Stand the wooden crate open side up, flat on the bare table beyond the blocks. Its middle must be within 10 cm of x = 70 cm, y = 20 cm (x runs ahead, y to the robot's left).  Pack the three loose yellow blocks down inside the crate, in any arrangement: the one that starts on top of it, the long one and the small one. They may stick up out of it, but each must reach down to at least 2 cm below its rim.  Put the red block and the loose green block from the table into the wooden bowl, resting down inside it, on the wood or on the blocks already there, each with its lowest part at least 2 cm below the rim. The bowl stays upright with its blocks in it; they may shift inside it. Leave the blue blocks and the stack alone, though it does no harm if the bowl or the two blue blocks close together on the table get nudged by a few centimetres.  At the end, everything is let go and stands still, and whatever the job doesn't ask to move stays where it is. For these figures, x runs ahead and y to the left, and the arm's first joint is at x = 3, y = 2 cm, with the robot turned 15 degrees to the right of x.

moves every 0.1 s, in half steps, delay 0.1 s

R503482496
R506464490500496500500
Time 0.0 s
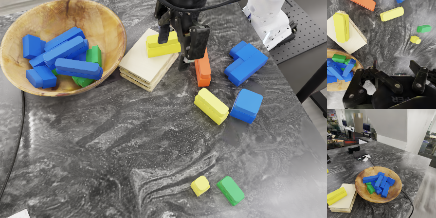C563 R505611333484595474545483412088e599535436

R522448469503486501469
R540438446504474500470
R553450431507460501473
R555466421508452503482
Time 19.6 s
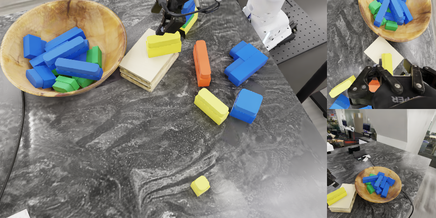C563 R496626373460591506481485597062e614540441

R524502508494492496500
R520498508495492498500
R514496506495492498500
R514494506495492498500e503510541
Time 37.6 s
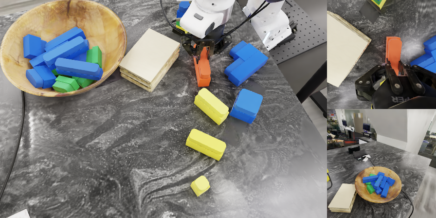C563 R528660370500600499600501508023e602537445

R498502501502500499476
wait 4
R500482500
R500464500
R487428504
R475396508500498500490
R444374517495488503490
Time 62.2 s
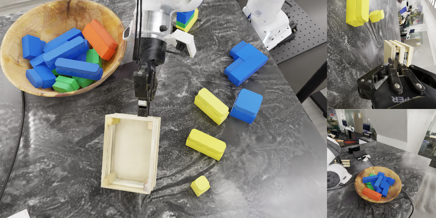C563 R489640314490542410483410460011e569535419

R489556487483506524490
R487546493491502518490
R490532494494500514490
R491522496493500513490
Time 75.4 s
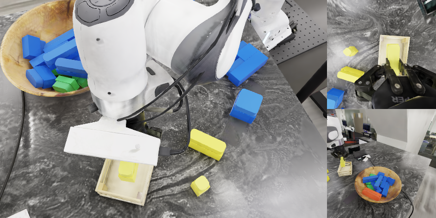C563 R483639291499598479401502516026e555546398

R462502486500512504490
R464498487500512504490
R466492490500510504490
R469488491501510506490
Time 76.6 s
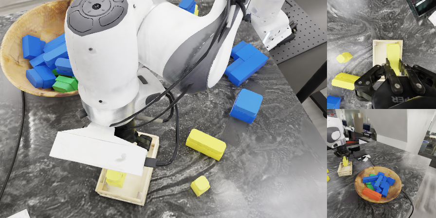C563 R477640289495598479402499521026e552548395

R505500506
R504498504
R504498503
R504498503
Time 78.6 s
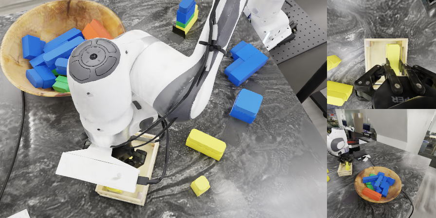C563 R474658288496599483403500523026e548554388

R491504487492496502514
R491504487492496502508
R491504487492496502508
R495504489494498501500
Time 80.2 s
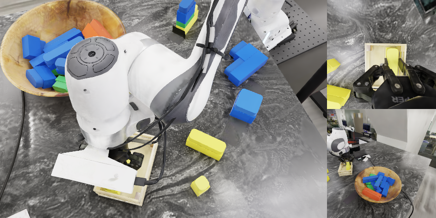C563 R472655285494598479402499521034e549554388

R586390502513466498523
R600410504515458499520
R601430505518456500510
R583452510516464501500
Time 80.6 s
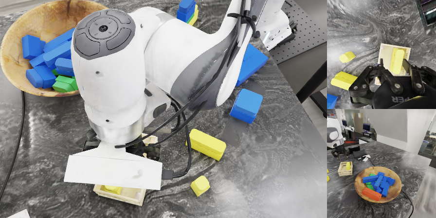C563 R483640283497598480400498506057e555550390

R581466511517464503500
R582472513517462503500
R575478516517466503500
R581482515517464503500
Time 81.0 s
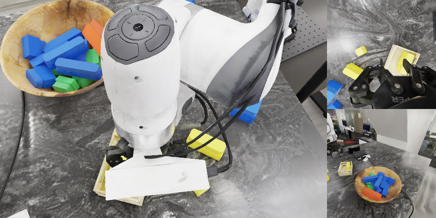C563 R495635281499599485401497487057e559548391

R587488517520462504500
R576492518517466503500
R580502518518466504500
R577510520518464504500
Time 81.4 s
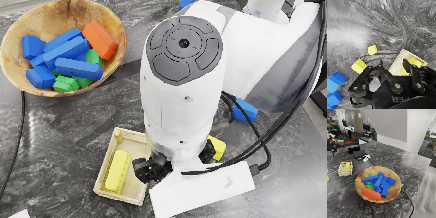C563 R507634279501599490405498469057e561547391

R569512522517468503500
R556520523515474504500
R540524522513480503500
R528526524511484504500
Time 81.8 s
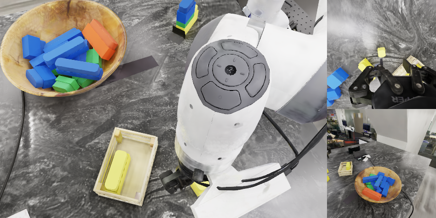C563 R517637278502600494411499455057e563547390

R520524521509488504500
R513520518507490505500
R511516513506492504500
R509514509504492504500
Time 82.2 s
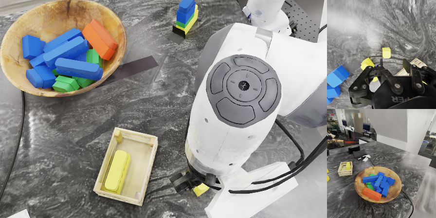C563 R521641279502600498413501450057e564547390

R508514507504494504500
R507516505504494504500
R506516504503494505500
R502512504503496505500
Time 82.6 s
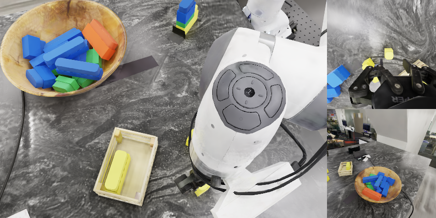C563 R523643280502600499415501448057e564547389

R498506505503496505500
R496502506503498505500
R496500504
R496500506
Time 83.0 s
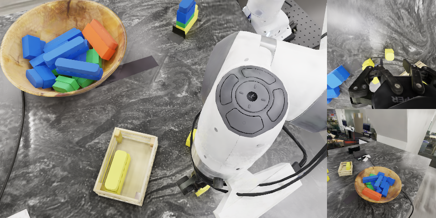C563 R523644280502600499415501447057e564547389

R498500505
R498500505
R497500504
R497498504
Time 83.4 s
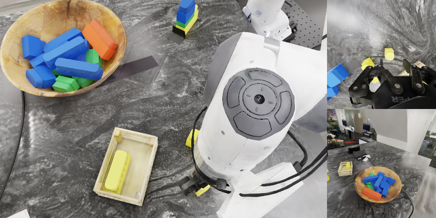C563 R523644280500600500416500445057e564547389

hold
hold
hold
hold
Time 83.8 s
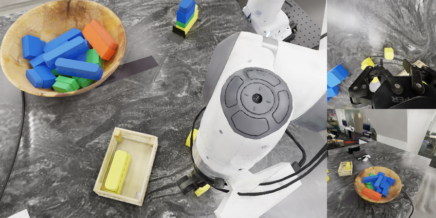C563 R523644280500600500416500446057e564547389

hold
hold
hold
R498528496499496498500
R498558492499492498500
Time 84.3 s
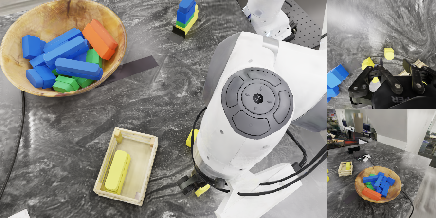C563 R523644280500600500415500447057e564547389

R498560492498492496500
R498568492499494498500
R496568491502496499500
R496560491
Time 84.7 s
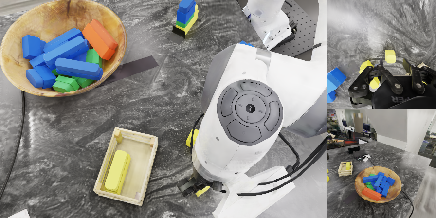C563 R523652280500600499416500446057e563548388

R496552491
R496540491
R496532491
R497522495
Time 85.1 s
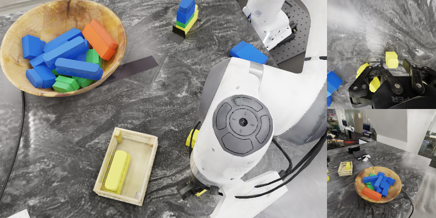C563 R523658280500600500416500446057e562550386

R498514496
R498510496500498500460
R498508496500498500460
R497508495500498500460
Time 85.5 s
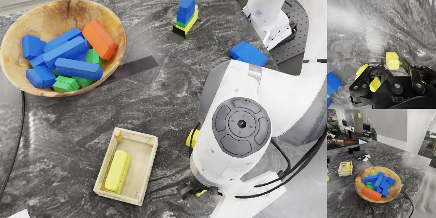C563 R523660280500600500416500446049e562550385

R496506496500498500460
R496506496500498500465
R496506496500498500474
R496506496500498500474
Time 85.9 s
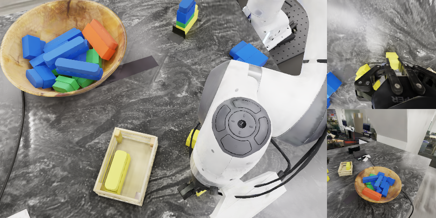C563 R523660280500600500416500445026e562550385

R496506497500498500474
R498506496
R498506496
R498506496
R498506496
R498488496
R498470496
R488436504500504500490
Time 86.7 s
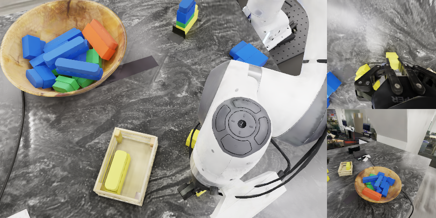C563 R523660280500600500417500445026e562550386

R480406510500510500490
R465382529502526499490
R456368546504540498490
R445372559503550496490
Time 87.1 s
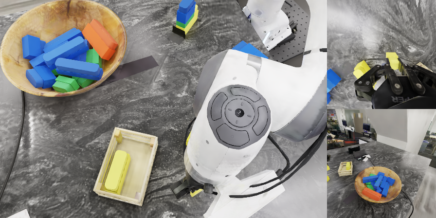C563 R517649280498600499413497451026e562548388

R439382566502556495490
R439404566502556495490
R442422563501552493490
R455440554501546493490
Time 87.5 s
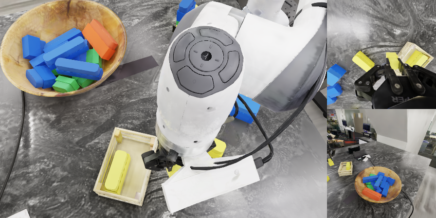C563 R506636287496600499405496470026e562545393

R454454552503544492490
R452460551503544492490
R457466548503542492490
R452478546500542491490
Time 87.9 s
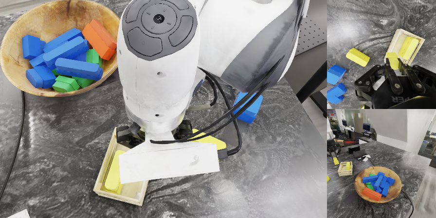C563 R495632294496600499401496489026e561545395

R451490545500542491490
R453498539500542491490
R465510529500534491490
R479518517501528493490
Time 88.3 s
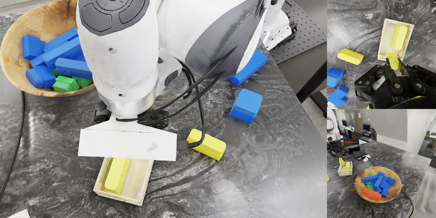C563 R485633301497600500400497507026e559545396

R490520507499522494490
R496516500499518494490
R496510497497516495490
R496504497496514496490
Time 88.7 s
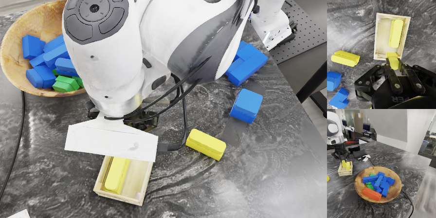C563 R481638304498600502401498514026e557546395

R496502497496512496490
R499500498496512496490
R499502498496512496490
R501500497496512496490e508500494
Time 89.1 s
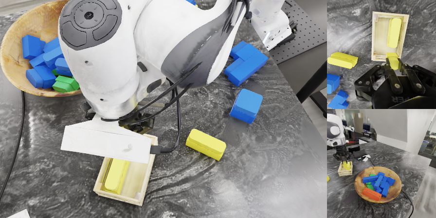C563 R479641305498600502401498517026e556547394

R505496497496512496490e509498496
R509492496496510497490
R513488491496506497490
R514486493496506497490
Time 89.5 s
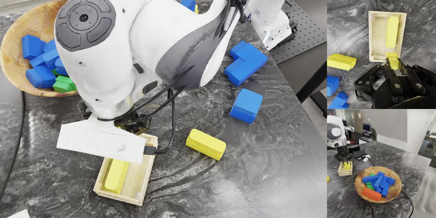C563 R478642305498600502402498519026e556548393

R514486493496506496490
R512486496496506497490
R508486498
R507488501
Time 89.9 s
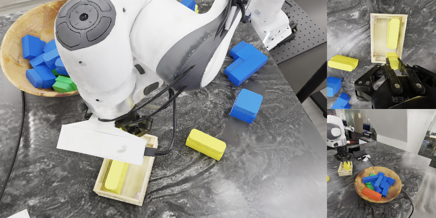C563 R479641304500600500402500521026e556548393

R505492502
R504496504
R504500504
R504502507
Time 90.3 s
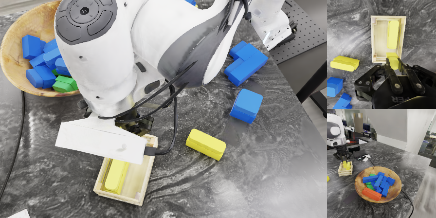C563 R479640303499600499402499522026e556547393

R504502507
R504502507
R505502506
R504502504
R502500504
hold
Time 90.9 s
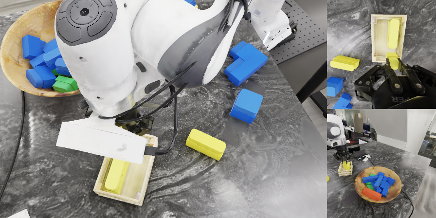C563 R479640304500600500402500522026e556547393

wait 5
R491502496
R480504492500502500490
R480504492
R482506491
R484520490
R487534487
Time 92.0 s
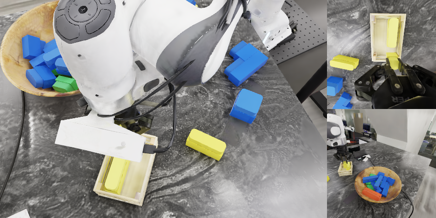C563 R479640305500600500403500523026e556547393

R486548489
R486558489
R485564487
R483564488e493520472
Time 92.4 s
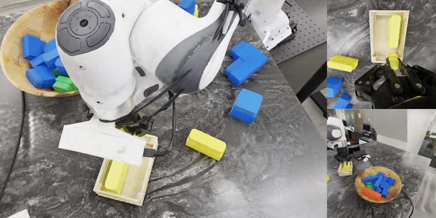C563 R479645305501600502403500523026e556548392

R485564487e495520471
R485562487
R488550486
R488540486497496504490
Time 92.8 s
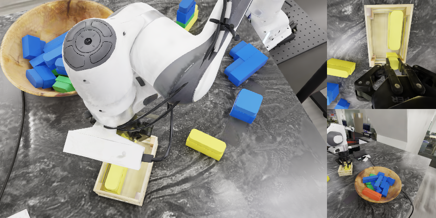C563 R479653306502600502403501525026e555550390

R488526486497496504490
R488516486495496503490
R488512486495496503514
R488510486495496503508
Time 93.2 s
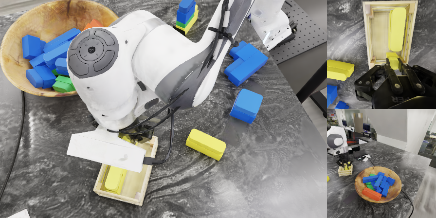C563 R479656306502600502403501525026e555550389

R488510486496494504508
R488510486496494504500
R490510489497496504500
R494508492
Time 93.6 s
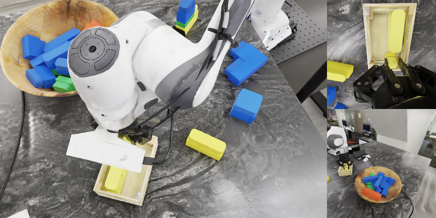C563 R479656305501600501403500524034e555550389

R495506494
R496502497
hold
hold
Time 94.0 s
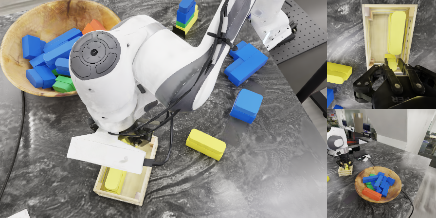C563 R478657305500600500403500523034e555551388

hold
R499478498
R499456498
R511424499499492498500
R528398506501486497500
R549396513501472497523
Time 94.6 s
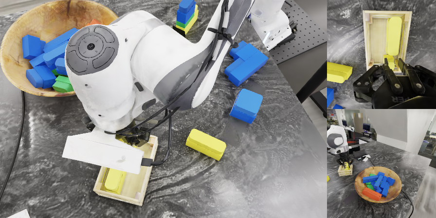C563 R477653303499600499402499521034e556550389

R564404517501458497523
R574422523504450498520
R581440529504446498511
R585454531506444499500
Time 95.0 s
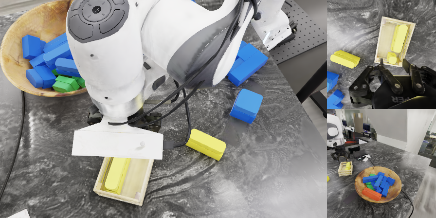C563 R483639301500600496400500502056e560546394

R587460535507442501500
R589464536505442502500
R590468538505442502500
R590474538506442504500
